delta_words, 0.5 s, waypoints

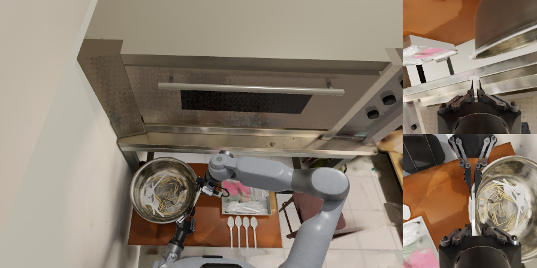R 15 1136 340, -29 96 -3, -88 -25 40, 18. L -5 1129 280, 38 12 92, -88 -25 40, 7. Camera 1316, 2 87 50, 100 -2 0

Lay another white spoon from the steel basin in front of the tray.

R right 2 down 1 tipaway 0 close 18 L left 1 down 2 near 1 tipaway 0 close 7
